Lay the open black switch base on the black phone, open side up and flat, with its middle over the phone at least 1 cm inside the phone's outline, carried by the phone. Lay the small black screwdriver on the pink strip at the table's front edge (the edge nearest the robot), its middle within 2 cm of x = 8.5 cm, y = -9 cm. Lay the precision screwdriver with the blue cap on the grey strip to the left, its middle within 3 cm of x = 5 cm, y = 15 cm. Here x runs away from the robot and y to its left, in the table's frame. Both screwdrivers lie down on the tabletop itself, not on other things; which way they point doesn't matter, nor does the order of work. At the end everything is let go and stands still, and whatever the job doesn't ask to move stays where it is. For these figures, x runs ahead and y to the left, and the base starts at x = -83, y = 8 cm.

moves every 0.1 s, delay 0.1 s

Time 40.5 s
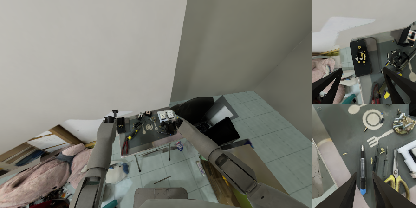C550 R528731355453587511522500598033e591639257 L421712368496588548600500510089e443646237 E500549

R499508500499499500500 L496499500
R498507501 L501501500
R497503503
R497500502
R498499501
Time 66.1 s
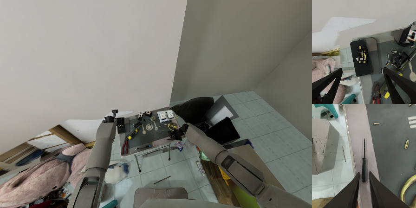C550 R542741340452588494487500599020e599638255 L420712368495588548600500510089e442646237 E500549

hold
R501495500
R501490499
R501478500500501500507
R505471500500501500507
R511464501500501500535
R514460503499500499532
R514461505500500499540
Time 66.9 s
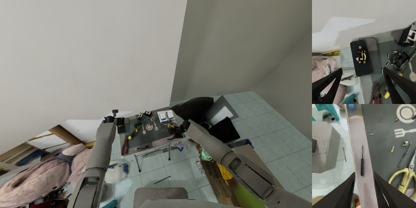C550 R542728341452588494487500599047e606637252 L420712368495588548600500510089e442646237 E500549

R513465507501501500525
R510475504500501500523
R508484502499500500512
R504493500499500500506
R502497500
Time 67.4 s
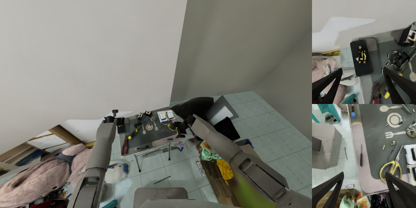C550 R547715343453588494487500599089e613635252 L420712368495588548600500510089e442646237 E500549

hold
hold
hold
hold
hold
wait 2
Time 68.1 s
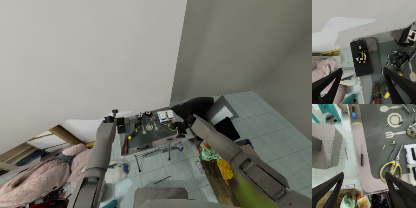C550 R547714343453588493487500599089e614635252 L420712368495588548600500510089e442646237 E500549

hold
hold
hold
hold
hold
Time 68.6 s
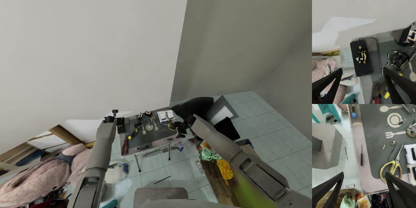C550 R547714343453588493487500599089e614635252 L420712368495588548600500510089e442646237 E500549

hold
hold
hold
hold
hold
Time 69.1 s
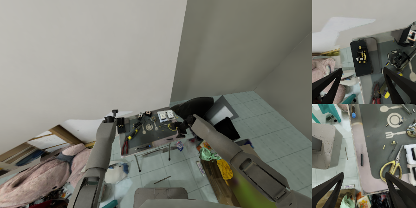C550 R547714343453588493487500599089e614635252 L420712368495588548600500510089e442646237 E500549

done
